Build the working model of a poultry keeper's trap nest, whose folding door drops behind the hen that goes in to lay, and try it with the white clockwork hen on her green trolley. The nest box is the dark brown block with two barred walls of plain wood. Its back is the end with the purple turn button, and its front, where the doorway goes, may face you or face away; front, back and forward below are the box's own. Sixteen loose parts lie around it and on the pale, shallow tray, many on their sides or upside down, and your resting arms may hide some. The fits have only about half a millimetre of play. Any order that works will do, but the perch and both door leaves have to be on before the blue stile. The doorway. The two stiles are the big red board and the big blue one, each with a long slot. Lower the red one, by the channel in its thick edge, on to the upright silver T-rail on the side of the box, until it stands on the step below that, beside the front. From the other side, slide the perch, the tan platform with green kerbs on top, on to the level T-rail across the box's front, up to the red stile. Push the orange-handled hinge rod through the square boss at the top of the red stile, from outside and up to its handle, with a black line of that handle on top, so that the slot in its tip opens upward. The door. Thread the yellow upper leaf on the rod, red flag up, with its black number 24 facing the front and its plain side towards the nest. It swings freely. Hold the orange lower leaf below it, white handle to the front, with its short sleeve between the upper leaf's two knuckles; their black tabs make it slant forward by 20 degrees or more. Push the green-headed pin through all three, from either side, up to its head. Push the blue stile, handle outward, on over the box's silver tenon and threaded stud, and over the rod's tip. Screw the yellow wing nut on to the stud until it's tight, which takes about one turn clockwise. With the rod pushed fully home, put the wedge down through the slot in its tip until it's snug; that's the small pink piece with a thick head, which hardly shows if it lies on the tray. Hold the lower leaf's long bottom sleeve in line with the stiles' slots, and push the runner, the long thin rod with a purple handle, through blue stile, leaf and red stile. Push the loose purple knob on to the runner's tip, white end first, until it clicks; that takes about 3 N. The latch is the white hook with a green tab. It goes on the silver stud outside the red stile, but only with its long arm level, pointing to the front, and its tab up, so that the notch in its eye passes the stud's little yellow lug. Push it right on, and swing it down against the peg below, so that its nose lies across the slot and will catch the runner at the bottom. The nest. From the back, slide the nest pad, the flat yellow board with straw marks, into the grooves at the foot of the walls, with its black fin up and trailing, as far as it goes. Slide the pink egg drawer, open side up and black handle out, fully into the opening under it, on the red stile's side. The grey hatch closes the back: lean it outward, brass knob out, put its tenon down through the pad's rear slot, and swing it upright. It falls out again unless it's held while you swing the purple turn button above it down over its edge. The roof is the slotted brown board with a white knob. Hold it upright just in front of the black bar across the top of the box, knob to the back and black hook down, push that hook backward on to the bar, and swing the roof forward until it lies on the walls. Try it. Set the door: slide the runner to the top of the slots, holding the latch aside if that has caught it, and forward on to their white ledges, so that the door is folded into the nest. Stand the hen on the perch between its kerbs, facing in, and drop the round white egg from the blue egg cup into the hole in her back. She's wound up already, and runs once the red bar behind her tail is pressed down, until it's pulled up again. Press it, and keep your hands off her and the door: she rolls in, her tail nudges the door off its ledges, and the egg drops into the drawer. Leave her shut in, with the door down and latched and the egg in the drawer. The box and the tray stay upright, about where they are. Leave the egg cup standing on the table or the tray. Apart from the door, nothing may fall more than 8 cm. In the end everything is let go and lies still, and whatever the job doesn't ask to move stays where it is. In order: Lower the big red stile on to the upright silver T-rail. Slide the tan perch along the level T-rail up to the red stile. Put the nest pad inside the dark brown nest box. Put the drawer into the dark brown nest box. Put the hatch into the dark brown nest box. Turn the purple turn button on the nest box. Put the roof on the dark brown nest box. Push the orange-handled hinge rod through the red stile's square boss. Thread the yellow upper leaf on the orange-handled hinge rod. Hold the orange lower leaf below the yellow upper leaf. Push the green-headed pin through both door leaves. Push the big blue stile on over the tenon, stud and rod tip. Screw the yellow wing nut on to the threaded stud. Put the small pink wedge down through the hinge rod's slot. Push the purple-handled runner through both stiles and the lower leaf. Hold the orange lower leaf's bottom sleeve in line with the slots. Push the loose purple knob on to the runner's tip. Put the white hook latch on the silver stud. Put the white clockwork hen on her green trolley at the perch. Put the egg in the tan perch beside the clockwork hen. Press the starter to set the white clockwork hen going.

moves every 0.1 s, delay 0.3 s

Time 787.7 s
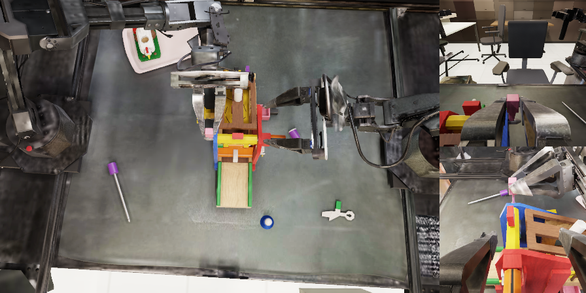C576 R520663302404529504503497600063 L493666297496528404600500495015

L500503500
L500504500
L500505500
L499506500
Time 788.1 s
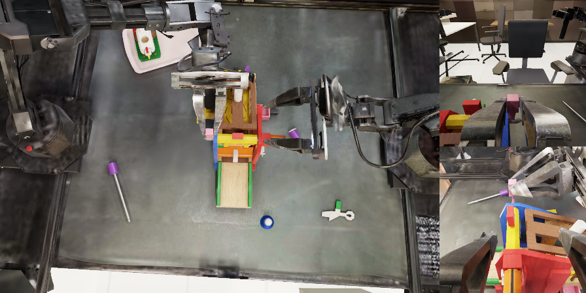C576 R520663302404529504503497600063 L493666297496528404600500495015

L499506500
L499506500
L499505500
L499505500
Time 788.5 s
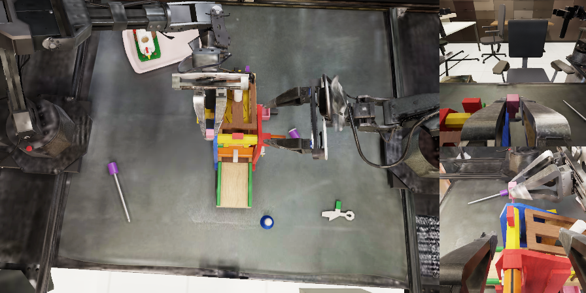C576 R520663302404529504503497600063 L493667297496528404600500495015

L499506500
L499506500
L499507500
L499507501
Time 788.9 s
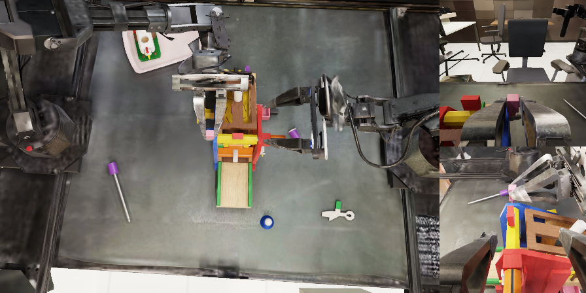C576 R520663302404529504503497600063 L493668297496528404600499495015

L500500500500500500490
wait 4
L500503500
L500503500
L500504500
L500505500
L499506500
L500506500
L500506500
L499507500
L500506500
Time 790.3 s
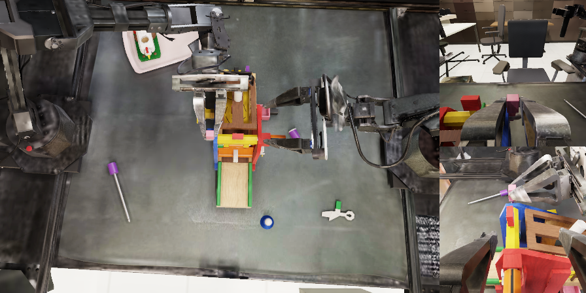C576 R520663302404529504503497600063 L493669297496527404600498495015

L500506501
L500506500
L500506500
L500506500
L500506500
L500506500
L499507500
L499508500
L499509501
L499509501
L499510501
L498511502
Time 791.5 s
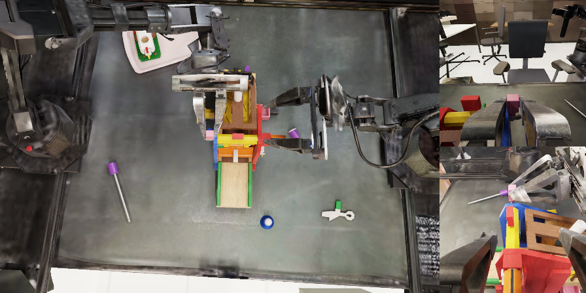C576 R520663302404529504503497600063 L493669297496527404600498495015

L498511501
L499510501
L499511501
L499511502
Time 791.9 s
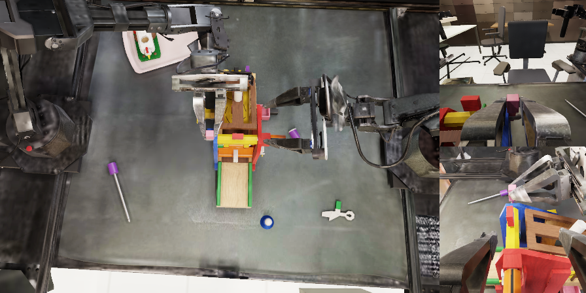C576 R520663302404529504503497600063 L493669297496526404600497495015

L499511502
L499511501
L499511502
L499510502
L499509501
L499507500501500501490
L499504500
L500503500
L500503500
L500503500
L500503500
L500503500
L500503500
L500503500
L500503500
L500503500
L500503500
L500503500501500500518
L500503500501500500518
L499502500500500500514
L499501500
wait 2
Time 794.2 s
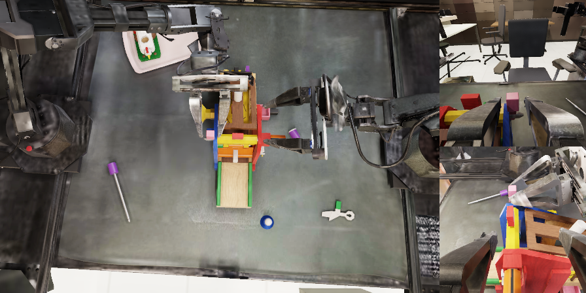C576 R520663302404529504503497600063 L493669297496527404600497495031

hold
R498491488496497499500 L501497507
R496481478491495498500 L501494514
R495472469489493497500 L503491520
R496478477494495498500 L503492518
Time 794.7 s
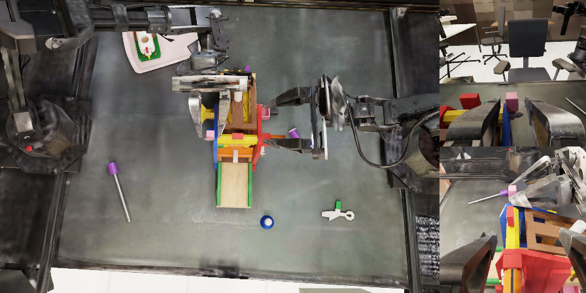C576 R520663302405530503503499600063 L493670297496527404600497495031

R500471473494495497500 L505483518
R502460467489495495500 L506471518
R508448461486496494500 L507454514
R514446462485497493500 L506441511
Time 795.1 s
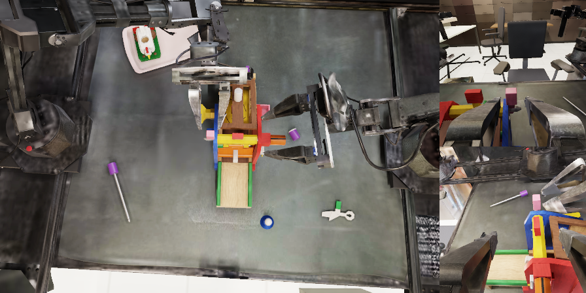C576 R519655293406534494498511599063 L493667301496526404600497495031

R521445471485501493500 L502435505501499498500
R525444477487503493500 L498434503503499497500
R522453485489506493460 L499455502508497497514
R518463490489508492460 L501475502512495498514
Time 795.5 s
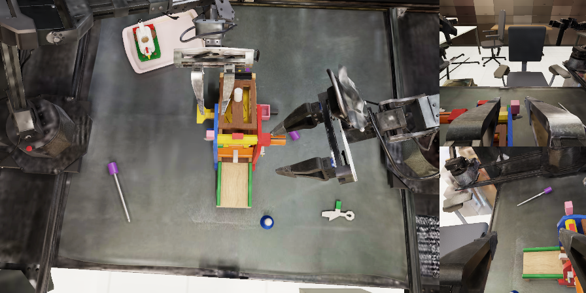C576 R523638280410541485498530595063 L495652305495526403600501495031

R502487491491509489460 L505497504517493499508
R489507491493509486470 L507509505520492499500
R479525489495509484483 L508513506521492499500
R477530490496509484500 L507514508520492498500
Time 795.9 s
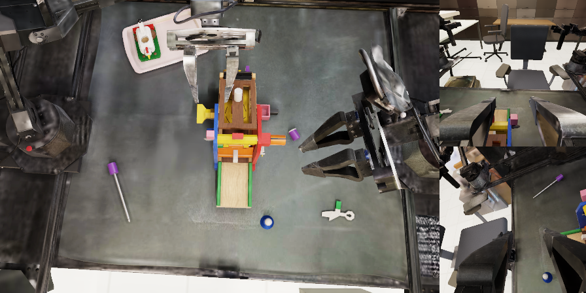C576 R529625276414549486511544589017 L495644306499536407600502500045

R482523491498507488500 L505509507516494498500
R483524492498507489500 L505509509515494498500
R482528491498508488500 L505509512516493498500
R485526492499507490500 L504507510514494498500
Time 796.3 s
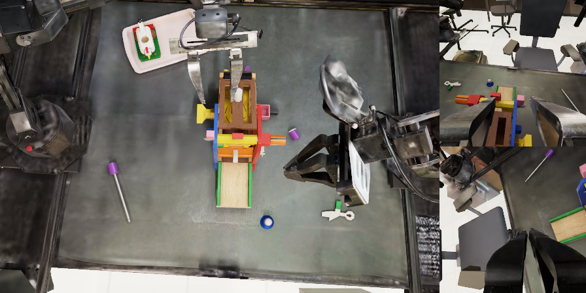C576 R522635272424564492530546584000 L498651308507556418600502509045

R486526491499508490500 L504506513515494498500
R485527491499510490500 L505507514516494497500
R487526492499508490500 L505505513514494497500
R488527492500509490500 L505503515514495496500
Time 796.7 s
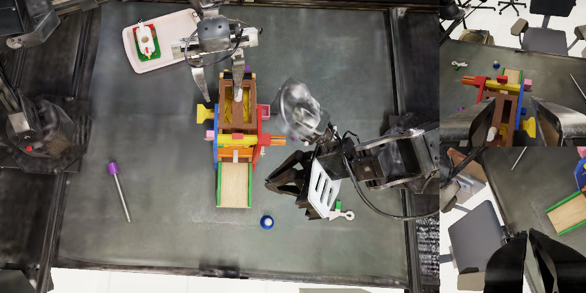C576 R517645269433574498544543579000 L500656312511569429599499515045

R487529492500510490500 L506502518516494496500
R489527492501509491500 L505500517515495496500
R491528492502509492500 L505499518515495495500
R492531493502511492500 L506499520515495495500
